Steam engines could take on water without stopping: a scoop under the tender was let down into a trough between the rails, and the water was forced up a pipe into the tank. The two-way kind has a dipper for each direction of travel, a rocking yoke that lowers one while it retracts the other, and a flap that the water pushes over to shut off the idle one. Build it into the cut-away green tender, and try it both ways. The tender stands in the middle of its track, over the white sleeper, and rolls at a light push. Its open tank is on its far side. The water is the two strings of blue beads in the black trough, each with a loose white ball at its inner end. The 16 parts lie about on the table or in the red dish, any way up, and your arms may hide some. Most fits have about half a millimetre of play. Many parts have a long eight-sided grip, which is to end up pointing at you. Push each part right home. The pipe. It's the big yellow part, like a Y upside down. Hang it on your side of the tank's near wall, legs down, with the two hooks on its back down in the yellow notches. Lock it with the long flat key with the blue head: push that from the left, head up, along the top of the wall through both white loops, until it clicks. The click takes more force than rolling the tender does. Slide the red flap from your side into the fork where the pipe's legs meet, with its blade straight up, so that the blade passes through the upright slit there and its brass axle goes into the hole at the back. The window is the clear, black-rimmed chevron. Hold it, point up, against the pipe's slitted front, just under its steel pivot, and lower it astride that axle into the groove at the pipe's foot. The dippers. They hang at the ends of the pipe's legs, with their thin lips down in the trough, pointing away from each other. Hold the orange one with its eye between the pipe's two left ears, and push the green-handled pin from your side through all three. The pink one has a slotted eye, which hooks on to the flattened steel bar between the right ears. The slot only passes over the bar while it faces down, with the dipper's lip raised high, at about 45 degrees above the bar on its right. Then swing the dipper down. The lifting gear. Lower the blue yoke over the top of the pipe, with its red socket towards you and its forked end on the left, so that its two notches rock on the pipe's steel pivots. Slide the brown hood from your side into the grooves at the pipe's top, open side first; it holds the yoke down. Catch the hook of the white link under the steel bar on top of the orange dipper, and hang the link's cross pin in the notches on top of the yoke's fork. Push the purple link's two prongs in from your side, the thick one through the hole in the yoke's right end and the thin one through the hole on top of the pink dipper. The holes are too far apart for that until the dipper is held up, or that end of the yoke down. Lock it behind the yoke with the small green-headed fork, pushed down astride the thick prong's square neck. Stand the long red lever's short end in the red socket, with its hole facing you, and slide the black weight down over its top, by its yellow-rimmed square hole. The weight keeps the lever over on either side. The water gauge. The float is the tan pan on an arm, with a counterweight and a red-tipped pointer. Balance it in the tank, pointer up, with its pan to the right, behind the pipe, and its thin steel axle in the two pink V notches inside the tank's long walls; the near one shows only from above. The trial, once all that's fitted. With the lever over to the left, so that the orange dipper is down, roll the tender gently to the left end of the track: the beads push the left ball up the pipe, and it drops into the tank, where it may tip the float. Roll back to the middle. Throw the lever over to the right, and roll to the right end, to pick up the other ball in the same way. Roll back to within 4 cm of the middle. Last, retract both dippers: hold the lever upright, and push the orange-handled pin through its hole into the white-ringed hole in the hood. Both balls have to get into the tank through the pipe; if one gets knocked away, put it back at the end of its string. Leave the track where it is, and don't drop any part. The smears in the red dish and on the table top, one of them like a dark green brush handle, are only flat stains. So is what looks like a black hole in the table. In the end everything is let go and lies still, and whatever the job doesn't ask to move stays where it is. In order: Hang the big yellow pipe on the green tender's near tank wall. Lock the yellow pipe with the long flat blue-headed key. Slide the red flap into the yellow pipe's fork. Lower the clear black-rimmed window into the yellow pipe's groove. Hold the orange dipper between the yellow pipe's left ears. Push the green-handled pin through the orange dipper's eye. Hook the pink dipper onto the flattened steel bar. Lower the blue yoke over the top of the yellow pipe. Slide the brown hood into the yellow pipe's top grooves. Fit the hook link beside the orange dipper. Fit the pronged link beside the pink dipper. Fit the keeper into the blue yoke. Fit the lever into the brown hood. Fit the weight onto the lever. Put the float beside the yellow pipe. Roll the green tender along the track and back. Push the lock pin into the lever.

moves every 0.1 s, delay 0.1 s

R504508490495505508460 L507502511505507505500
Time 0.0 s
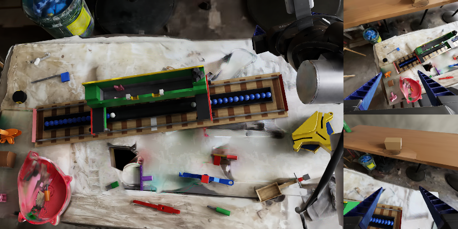C572 R533668353482557580598500522104e541621231 L373642306518584551595499468103e346619224

R509516480491511515460 L513505523510514511500
R515524471487516520461 L521508530514520514500e494495499
R515526466484519524480 L525509535516523516500e494495500
R518524465484521524492 L523513531515524518500
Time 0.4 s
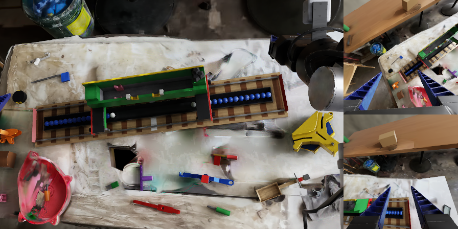C572 R536675344480564575596527503054e541622228 L379643318517576563584522450103e345619224

R517522464484521524500 L525512531516525518500
R517520464483522523500 L524511529517524518500
R518518464483523522500 L524512526516524518500
R516515465484524521500 L523512521516524518500
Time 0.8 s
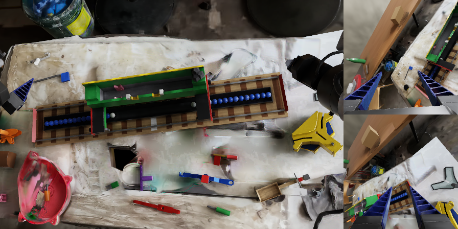C572 R543684328478573565575555464050e541623223 L390647331524563574551557435103e345619224

R516514464484525521500 L523511519517524518500
R516510466484525521500 L523513514516523518500
R517509466483525520500 L522513511516523519500
R517506467484525518500 L522512505517524519500e482479514
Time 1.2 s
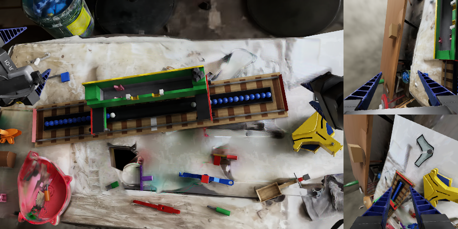C572 R548689313475579556535561429050e541623218 L401651338537550578509582444103e343616226

R518504468484526517500 L522512501517524518500e481476518
R517502469484527517500 L523514495516525519500
R517501470484527517500 L523512493516524519500
R518499471484527517500 L522512489517524519500
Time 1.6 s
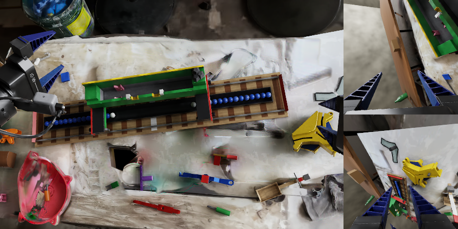C572 R554691299473584547487545412050e542622214 L411655338553540574470591472103e337609232

R518497473484528516500 L522511486517524518500
R518496475485527514500 L520512484516523518500
R517496477486526513500 L520511483516522517500
R514500482488523511500 L517510484513519515500
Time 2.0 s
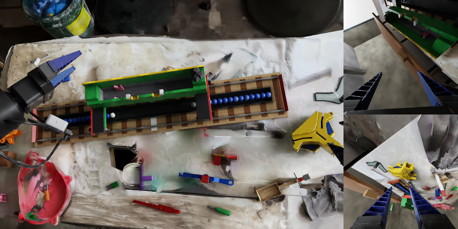C572 R560690288470587539443517419050e544621211 L421659331568537563444582512103e336606237

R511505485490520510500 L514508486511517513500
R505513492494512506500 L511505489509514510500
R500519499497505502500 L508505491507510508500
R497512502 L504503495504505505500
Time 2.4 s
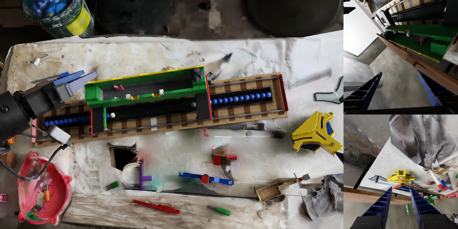C572 R563693283468588536425500434050e545620210 L427661325575540553437568539103e336604241

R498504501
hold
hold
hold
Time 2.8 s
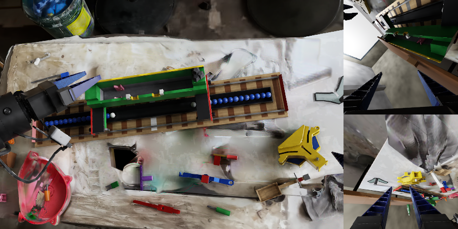C572 R563695283468588536424499435050e544621211 L428662324576540552437565542103e336604241

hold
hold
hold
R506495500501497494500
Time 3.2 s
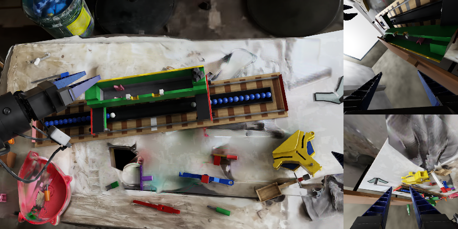C572 R563695284468588536424499435050e544621211 L427662324575541552437565542103e336604241

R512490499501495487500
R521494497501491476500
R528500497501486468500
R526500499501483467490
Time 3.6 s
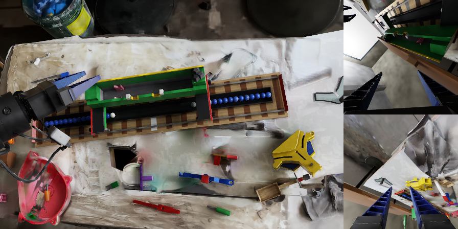C572 R571693283490594534434519427050e543621206 L427662324575541552436565542103e336604241

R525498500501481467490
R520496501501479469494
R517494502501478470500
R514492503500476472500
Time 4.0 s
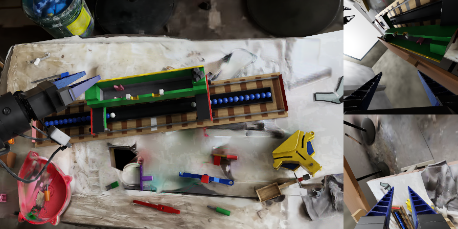C572 R583692283526590536474543413040e541620198 L427662324575541552436565542103e336604241

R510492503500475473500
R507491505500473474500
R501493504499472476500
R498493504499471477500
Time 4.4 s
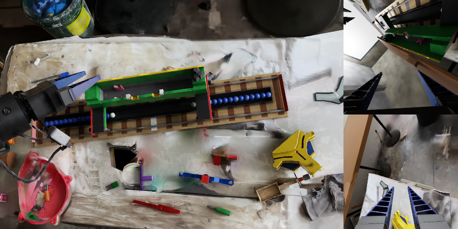C572 R588688286544575550527542413040e540618190 L427662324575541552436565542103e336604241

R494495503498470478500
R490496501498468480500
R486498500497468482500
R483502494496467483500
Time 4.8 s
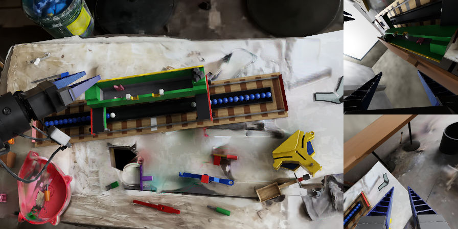C572 R585684289538563568574523437040e544610184 L427662324575541552436565542103e336604241

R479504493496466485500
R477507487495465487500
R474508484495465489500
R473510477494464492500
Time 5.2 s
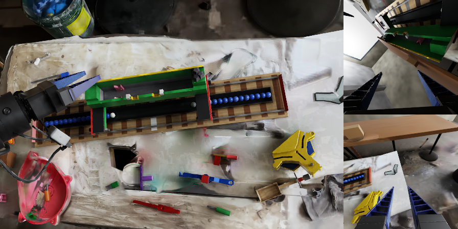C572 R575685287512561579599501483040e555596184 L427662324575541552436565542103e336604241

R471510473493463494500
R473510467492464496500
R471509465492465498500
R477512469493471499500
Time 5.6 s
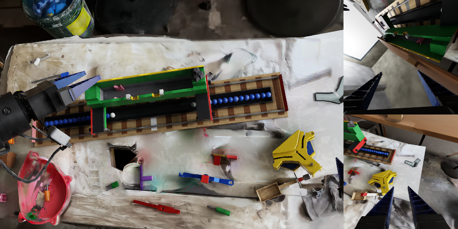C572 R561688277475568569593495538040e566581195 L427662324575541552436565542103e336604241

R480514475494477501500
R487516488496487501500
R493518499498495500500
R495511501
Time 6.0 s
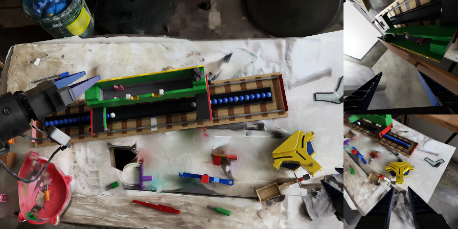C572 R553694269457572555578499562040e568580204 L427662324575541552436565542103e336604241

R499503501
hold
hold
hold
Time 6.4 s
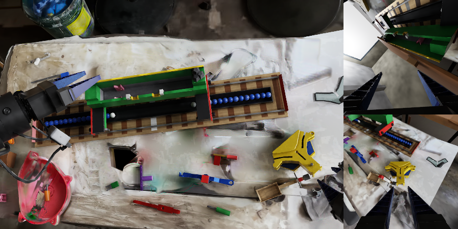C572 R553696270457572554578500563040e568583205 L427662324575541552436565542103e336604241

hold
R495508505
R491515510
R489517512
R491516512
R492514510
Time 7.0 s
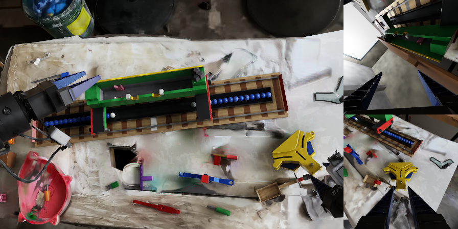C572 R549702273456572554578500563040e567588207 L427662324575541552436565542103e336604241

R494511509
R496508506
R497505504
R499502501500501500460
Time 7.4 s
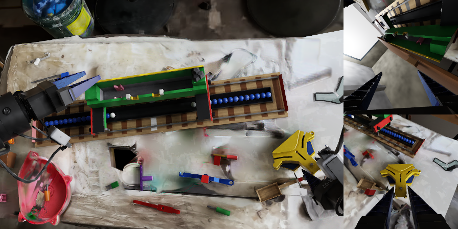C572 R547706276456572554578500563040e565593210 L427662324575541552436565542103e336604241

R500501500500501500460
R500500500500500500473
R500500500500500500473
R500500500500500500473
R500489500
R500477500
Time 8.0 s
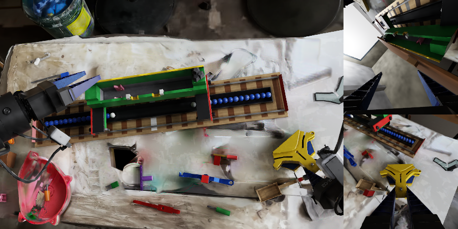C572 R547705277457572554578500563028e566592209 L427662324575541552436565542103e336604241

R500472501
R498473500
R498484500
R498495500
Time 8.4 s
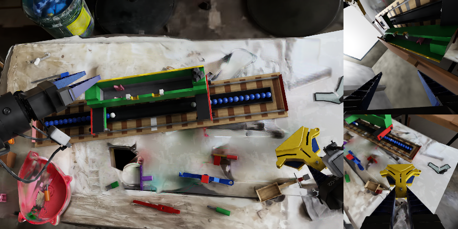C572 R547696277457572554578500563028e568583209 L427662324575541552436565542103e336604241

hold
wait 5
R491487501500497502490
R482474503501494504490
R470465505502489506490
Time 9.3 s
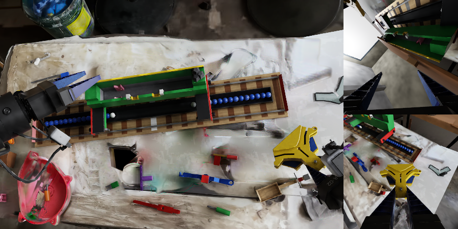C572 R544691277454571553576501565028e569579209 L427662324575541552436565542103e336604241

R461464504502485508490
R455467504503482509490
R452472502503480509490
R449475500503478509490
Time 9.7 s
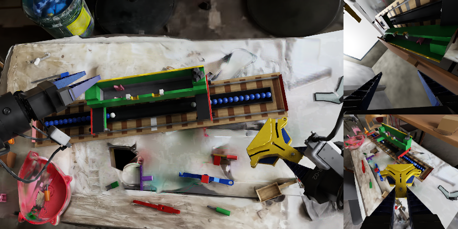C572 R528678279435563543559506581028e571573214 L427662324575541552436565542103e336604241

R449476500503476508490
R448477498503474507490
R448477496504472506490
R449479493504469504490
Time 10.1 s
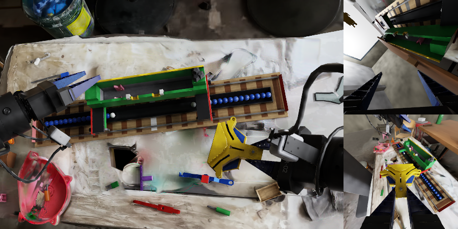C572 R506668278418554518525506597028e570576223 L427662324575541552436565542103e336604241

R450480492505467502490
R455483493508465498490
R460487493509465496490
R466492496511466493490
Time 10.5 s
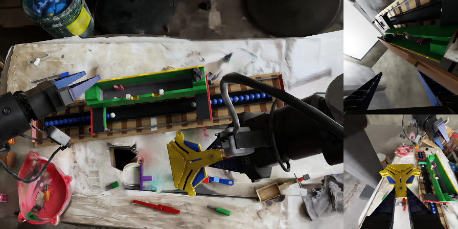C572 R487661275419555480475498597028e566581238 L427662324575541552436565542103e336604241

R471497499513467491490
R476500504515469489490
R479504508517470487490
R481506513519472486490
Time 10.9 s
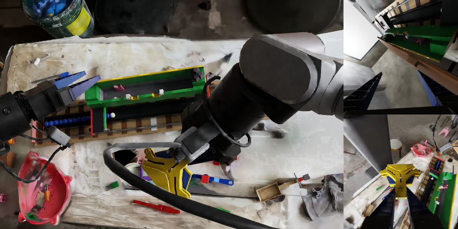C572 R476661275444573459433489573028e556583256 L427662324575541552436565542103e336604241

R482508518521474486490
R483509523524476486490
R483509527525478486490
R481508531527480487490e460484528
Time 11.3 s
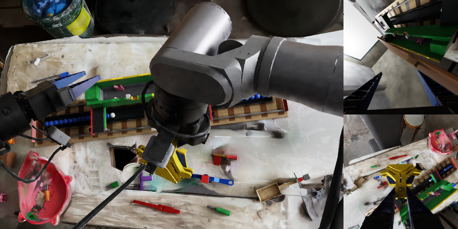C572 R469665285477593473409489540028e542581271 L427662324575541552436565542103e336604241

R480508534529481488490e459483524
R477507536531482490490
R474506536531484492490
R473510532529486495490
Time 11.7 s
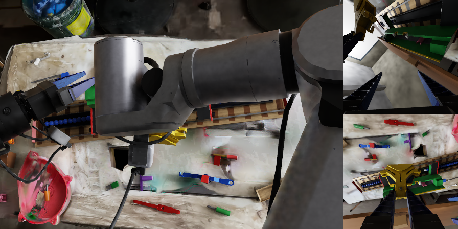C572 R461669301497599514401495512028e526577280 L427662324575541552436565542103e336604241

R474514529527487497490e464509506
R482521521519491498490e471512503
R488525519513494498490
R496525515506498498490
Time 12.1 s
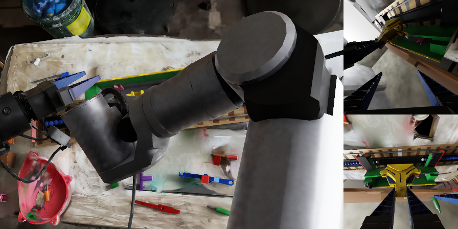C572 R451675313496589546400499494028e513582283 L427662324575541552436565542103e336604241

R499523510
R501511508
R501504503e502506498
Re503504498
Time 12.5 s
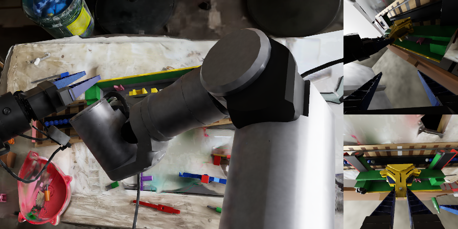C572 R450682316497587548400500493028e509587282 L427662324575541552436565542103e336604241

hold
R501499502
R502499502
hold
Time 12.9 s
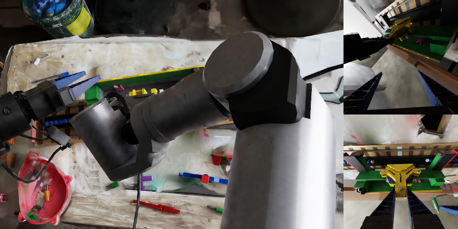C572 R450682316497587548400501493028e510588282 L427662324575541552436565542103e336604241

hold
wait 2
R499500500501499501490
R499499500
R500503500
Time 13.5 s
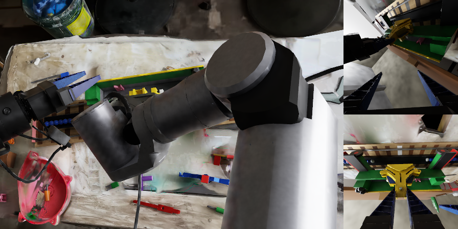C572 R450682317496587549400500492028e510588282 L427662324575541552436565542103e336604241

R500506500
R501505500
R500505500e502509497
R500507500e501511496
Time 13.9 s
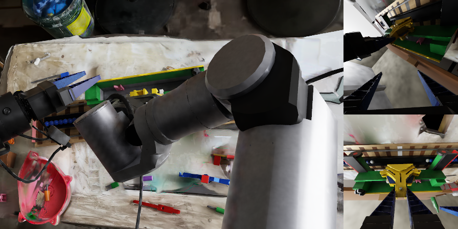C572 R450683317496587549400500492028e511589281 L427662324575541552436565542103e336604241

R500505500
hold
hold
hold
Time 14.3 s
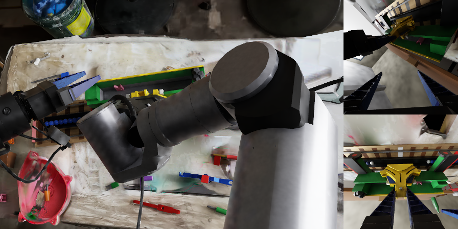C572 R450685317496587549400500492028e511591280 L427662324575541552436565542103e336604241

R499503500
R499506500
R500506500
R500506500
R500507500
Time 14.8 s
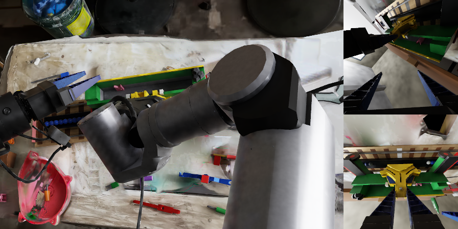C572 R450687317496587549400500492028e511593280 L427662324575541552436565542103e336604241

R500506500e502509496
R500503500e503507496
hold
hold
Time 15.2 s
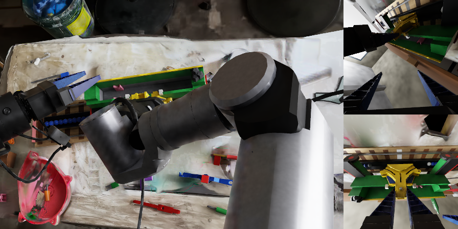C572 R450688317496587549400500492028e511595279 L427662324575541552436565542103e336604241

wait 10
R501501500501500500514
R501501500501500500510
R502501500500500500507
hold
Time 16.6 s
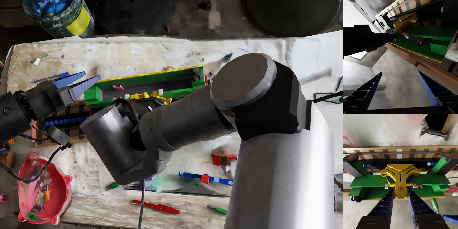C572 R450688317496586550400500492037e511595279 L427662324575541552436565542103e336604241

hold
hold
R502488492499501502500
R503475484497502503500
R502479487491507515500
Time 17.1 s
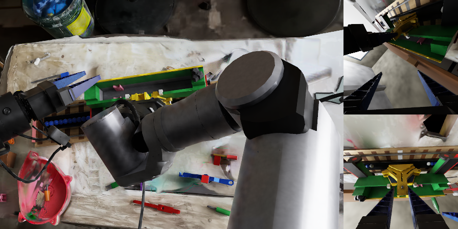C572 R451686314495587549400498493037e515594278 L427662324575541552436565542103e336604241

R502490492485512527500
R508500495483515530540
R505503497483515530540
R507506498483516529540
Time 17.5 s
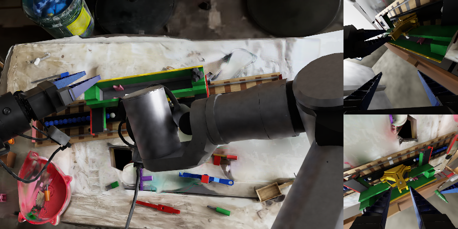C572 R451682311468588534409461514061e533592273 L427662324575541552436565542103e336604241

R508506502485517529533
R509508501485518529520e529518467
R510508501485519529507e521519469
R511508502487520529500
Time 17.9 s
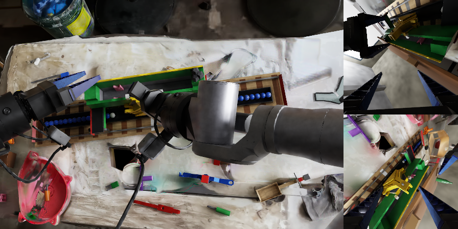C572 R453684310437573527442432545103e546596261 L427662324575541552436565542103e336604241

R512509501487520529500
R512511500488519528500
R511512499490518527500
R509511498491516524500
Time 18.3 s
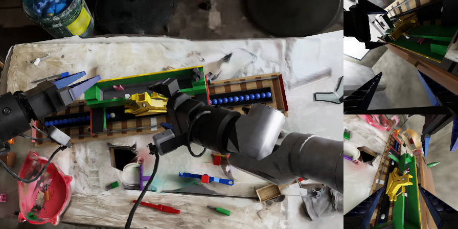C572 R457685311419544539491426567103e548604252 L427662324575541552436565542103e336604241

R510511498493514520500
R507508500496510515500
R506508499497507511500e487515496
R503504500498504506500
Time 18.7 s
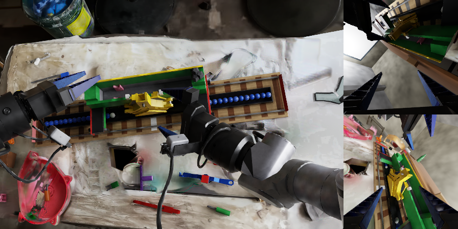C572 R460688311417524551525434571103e543613247 L427662324575541552436565542103e336604241

R500504498
hold
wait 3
L499500501e500501499
L499501502499498499500e501502499
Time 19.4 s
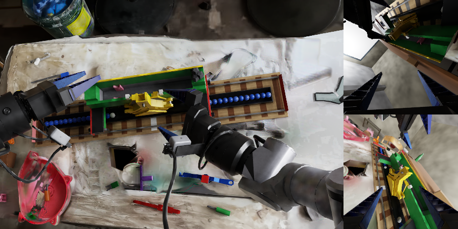C572 R460689311418522553528435571103e541614247 L427662324575541551436565542103e336604241

L499501503497496497500e501502499
L500502503494494495500e502503499
L500502504493492494500e503505498
L500502505492491493500e503506498
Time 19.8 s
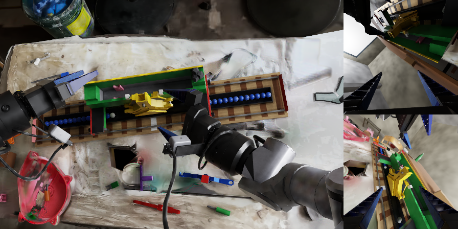C572 R460689311418522553528435571103e541614247 L426662327573541555436570533103e336604241

L499502507490489491500e503506498
L498502508490487490500e504507497
L497501508489486489500e504508496
L495502508488484487500e504507497
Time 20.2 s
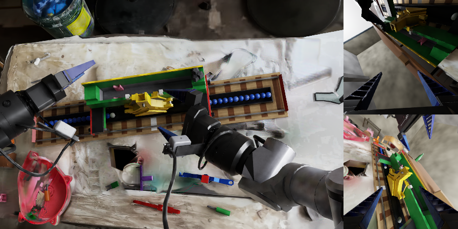C572 R460689311418522553528435571103e541614247 L424663330568541561442580511103e338606240

L494502509488483486500e505507497
L494503508487482485500e505508497
L493502508487481484500e505508497
L492502507488481482500e505508496
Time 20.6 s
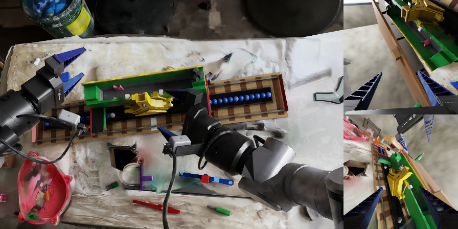C572 R460689311418522553528435571103e541614247 L420664334558541570461590480103e339609239

L490503507488480481500e506508496
L488503506488479481500e506509496
L488502505489478480500e506509495
L488503503489477479500e507509495
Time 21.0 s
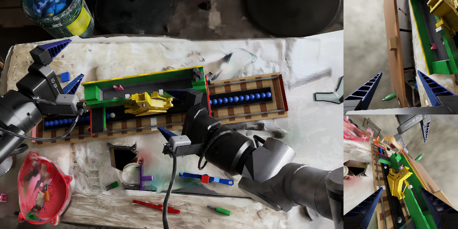C572 R460689311418522553528435571103e541614247 L415665338546541579496590456103e341612238

L487504501489477479500e507509495
L486503501491477478500e506508495
L485503500492477478500e506508495
L485504497492478479500e506508495
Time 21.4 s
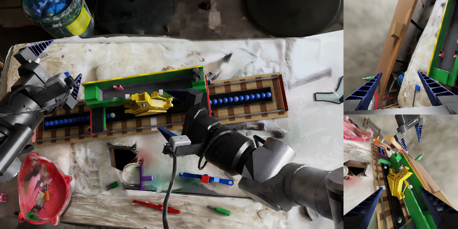C572 R460689311418522553528435571103e541614247 L408666339530542586540576449103e343615236

L485504496493477478500e506508495
L485504495495477479500e507508495
L486504494496478480500e507508495
L486504493496479480500e506507495
